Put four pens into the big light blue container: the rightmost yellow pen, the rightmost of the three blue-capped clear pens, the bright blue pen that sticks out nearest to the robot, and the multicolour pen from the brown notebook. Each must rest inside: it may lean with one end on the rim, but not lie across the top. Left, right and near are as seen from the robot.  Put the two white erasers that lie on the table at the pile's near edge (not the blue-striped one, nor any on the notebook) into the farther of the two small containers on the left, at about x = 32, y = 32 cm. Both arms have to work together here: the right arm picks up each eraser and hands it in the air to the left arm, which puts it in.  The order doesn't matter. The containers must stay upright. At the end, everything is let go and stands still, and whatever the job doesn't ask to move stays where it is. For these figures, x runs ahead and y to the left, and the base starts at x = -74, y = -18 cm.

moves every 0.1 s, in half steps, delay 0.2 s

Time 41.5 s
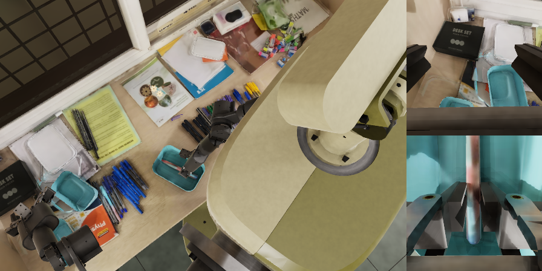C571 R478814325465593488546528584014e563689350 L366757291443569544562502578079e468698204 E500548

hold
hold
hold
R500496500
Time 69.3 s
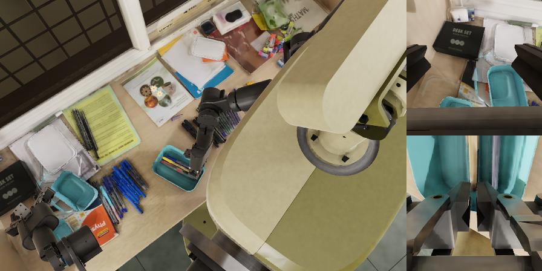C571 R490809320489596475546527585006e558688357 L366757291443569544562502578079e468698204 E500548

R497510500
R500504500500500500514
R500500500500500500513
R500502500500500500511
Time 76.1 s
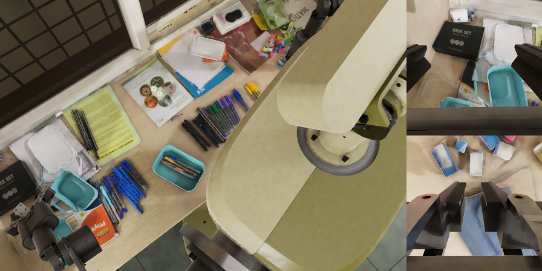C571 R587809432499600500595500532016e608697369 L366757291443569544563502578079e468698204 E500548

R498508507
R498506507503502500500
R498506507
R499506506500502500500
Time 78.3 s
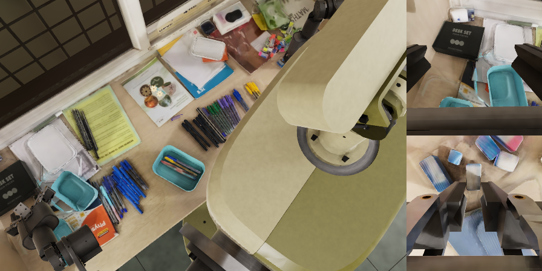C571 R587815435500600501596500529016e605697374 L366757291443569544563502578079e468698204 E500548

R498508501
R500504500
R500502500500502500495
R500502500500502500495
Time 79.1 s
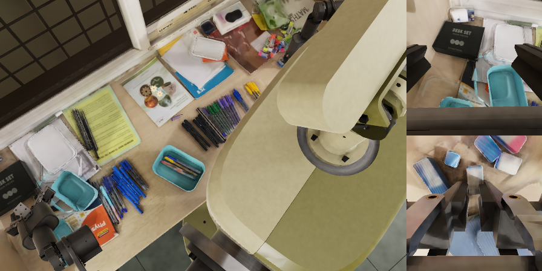C571 R587817436500600501596500529010e604697375 L366757291443569544563502578079e468698204 E500548

R500500500500500500495
R500500500500500500495
R500496500500500500505
R500494500
R500488500
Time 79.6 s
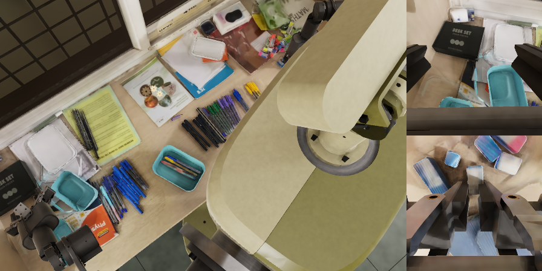C571 R587817436500600501596500529010e604697375 L366757291443569544563502578079e468698204 E500548

R500480500
R502478499
R500476497
R500476497
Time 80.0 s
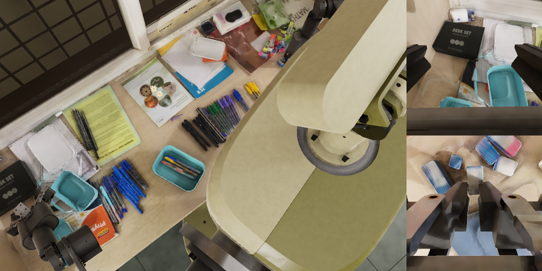C571 R586814436500600501596500530010e605697374 L366757291443569544563502578079e468698204 E500548

R502478499
R502480499
R500480500
R499484498
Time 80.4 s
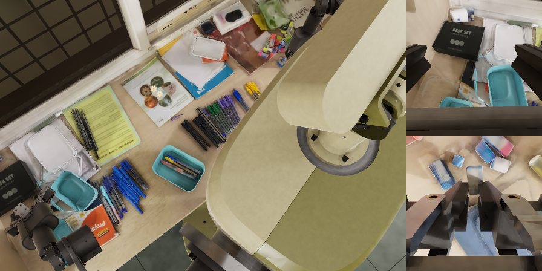C571 R587809436500600501596500530010e607697372 L366757291443569544563502578079e468698204 E500548

R499490498
hold
hold
hold
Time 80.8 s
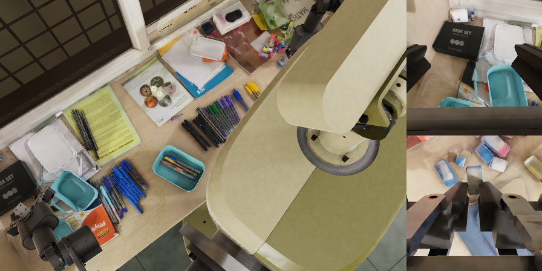C571 R586806436500600501595500530010e608697371 L366757291443569544563502578079e468698205 E500548

hold
L529534505497500492500e505500506
L609614517485504474500e517504522
L705686523470508455500e532504541
L765700515462512448500e542504554
L777672498459516453500e543500555
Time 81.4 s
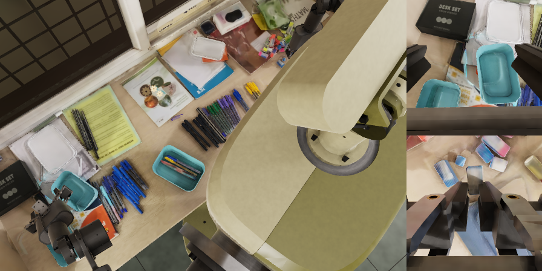C571 R586806436500600501596500530010e608697371 L382774293454579539564500577079e470698208 E500548

L733616484464514467500e537498547
L647562484475510481500e525498532
L555522493489504493500e508498514
L507502499
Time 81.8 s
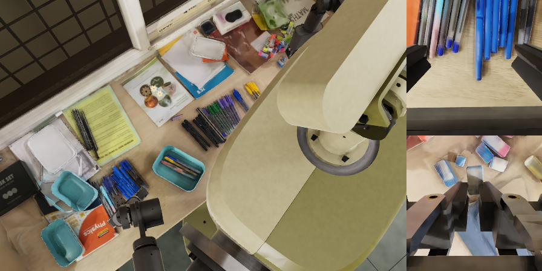C571 R586806436500600501596500530010e608697371 L435806293484597518571499571079e478698217 E500548

hold
hold
hold
L500504500500500500460
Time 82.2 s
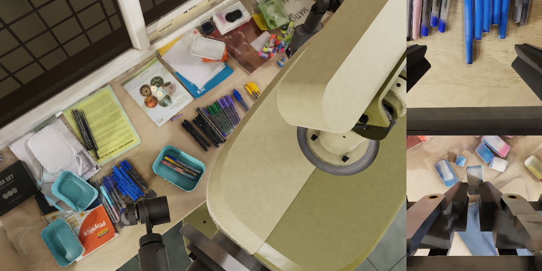C571 R586806436500600501596500530010e608697371 L439808292486598515571500570079e479698219 E500548

L502506499500500500460
L500512497499500498460
L499516493498502497475e464502495
L499518493498502497494e459502493
L497522492
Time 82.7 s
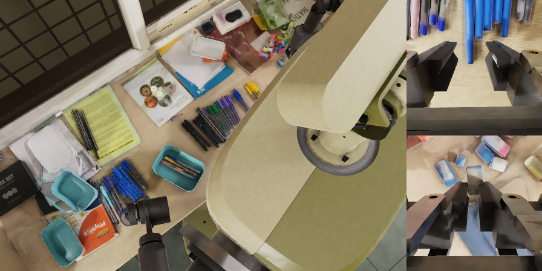C571 R586806436500600501596500530010e608697371 L439810291487598514572499570023e477698219 E500548

L498522497
L500520500
L500516500e475500504
L500512500e472500504
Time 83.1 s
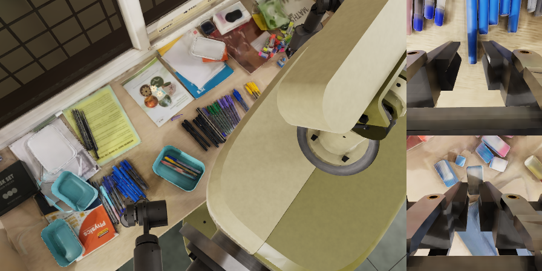C571 R586806436500600501596500530010e608697371 L439814290488598513572500569023e473698219 E500548

L497508500
L500506500
L498502501499500498478
L500500500499500498478
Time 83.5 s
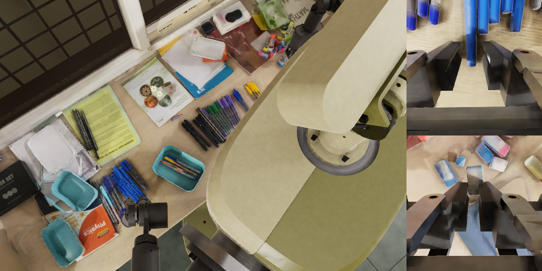C571 R586806436500600501596500530010e608697371 L439817290488598513572500569023e470698219 E500548

L500498503500498500487
L500500500500500500492
L500500500500500500492
L500500500500500500492
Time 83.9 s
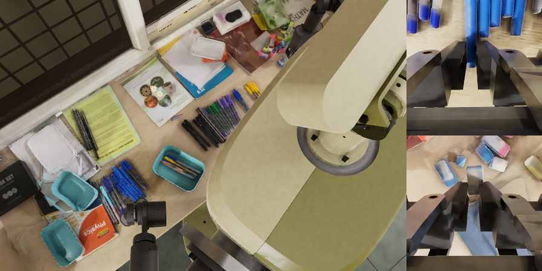C571 R586806436500600501596500530010e608697371 L439817291488598513572500569010e469698220 E500548

L500496500
L500492500
L500484500
L500478497e488502484
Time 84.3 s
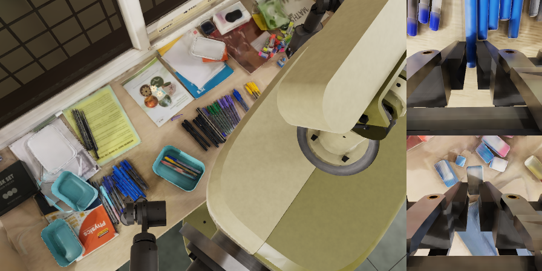C571 R586806436500600501596500530010e608697371 L438816291488598514572499569010e469698220 E500548

L502476499e485500484
L499476498
L500474500
L502476499
